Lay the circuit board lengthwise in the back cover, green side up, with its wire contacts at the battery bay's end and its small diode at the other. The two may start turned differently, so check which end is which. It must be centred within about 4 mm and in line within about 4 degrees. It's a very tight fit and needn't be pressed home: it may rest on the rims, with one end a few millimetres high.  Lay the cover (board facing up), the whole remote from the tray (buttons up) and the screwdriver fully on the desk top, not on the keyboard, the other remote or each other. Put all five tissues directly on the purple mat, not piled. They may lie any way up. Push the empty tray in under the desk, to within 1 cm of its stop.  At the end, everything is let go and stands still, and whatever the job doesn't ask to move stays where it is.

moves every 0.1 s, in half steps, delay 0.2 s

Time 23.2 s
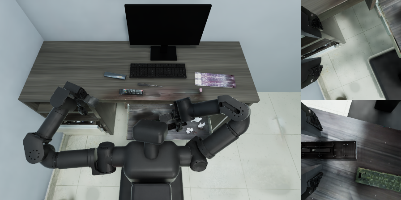C561 R545787353500600501470499596062e600668327 L399750368499600500457499410044e370707290

R499500502500500500472
R500500500500500500486
R500480500500500500486
R500460500500500500486
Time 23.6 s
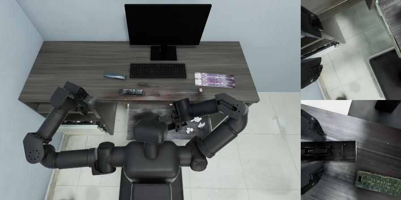C561 R545790352500600500470500595044e599669328 L399750368499600500457499410044e370707290

R497448503
R499448504
R499468504e514496479
R499488504
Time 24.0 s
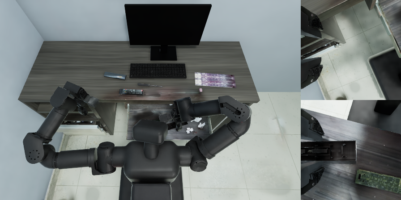C561 R545782351500600499470501595044e600667324 L399750368499600500457499410044e370707290

hold
hold
hold
R499466504500502500490
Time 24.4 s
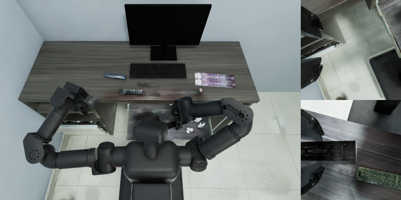C561 R545780352500600500470500595044e602666322 L399750368499600500457499410044e370707290

R499432509500506500490
R492408550504508501490
R491406580504510501490
R486432613505512503490
R486460626502510501490
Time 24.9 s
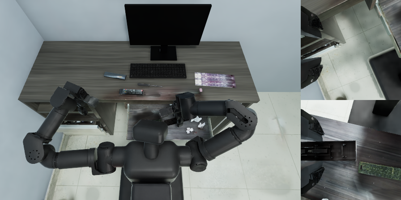C561 R545767356501600498474502597044e601664318 L399750368499600500457499410044e370707290

R487480627500510500490e460516567
R487486629501512502490e459522571
R485488628499510502490
R485486630501510502490
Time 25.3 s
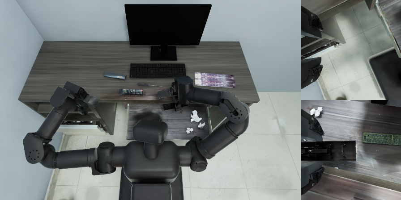C561 R542759381501600500480500598044e594664326 L399750368499600500457499410044e370707290

R489502608500510500490
R493518586500508500490
R494530544
R498532515
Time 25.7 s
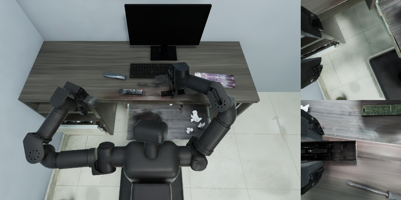C561 R540758404500600500486500599044e585668338 L399750368499600500457499410044e370707290

R498520501500500500515e507514508
R499508498500500500515e507510504
R498500499499500502513
R500500500498500501506
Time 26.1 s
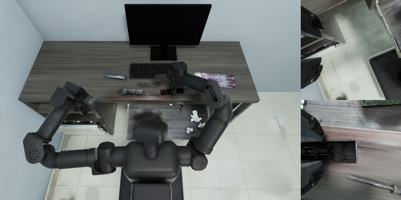C561 R539763407500600500487500599051e583672342 L399750368499600500457499410044e370707290

hold
hold
hold
hold
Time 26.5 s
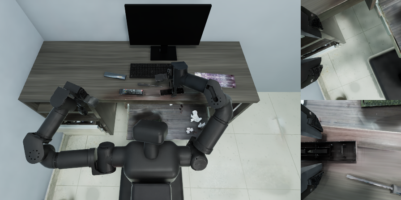C561 R539763407500600500488500599057e583671341 L399750368499600500457499410044e370707290

R498472499
R496444495
R468444464504500505500
R442464428502500508500
R430490400499498509500
R427504399500498508500
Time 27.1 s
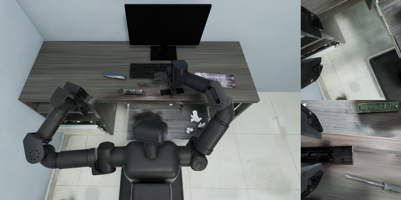C561 R534755400497600499488500599057e584668338 L399750368499600500457499410044e370707290

R429512396500498508500
R426512395499498509500e502500499
R429514396499498509500e496506507
R427520397499498509500
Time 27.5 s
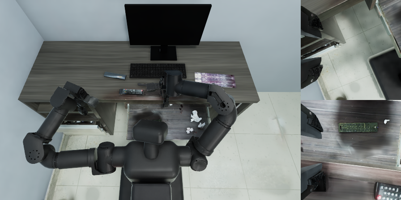C561 R520756382491600499489500599057e584665335 L399750368499600500457499410044e370707290

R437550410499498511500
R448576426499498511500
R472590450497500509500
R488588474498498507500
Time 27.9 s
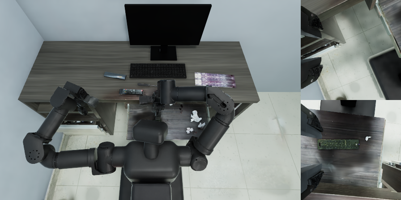C561 R506764364483599499489499599057e582667338 L399750368499600500457499410044e370707290

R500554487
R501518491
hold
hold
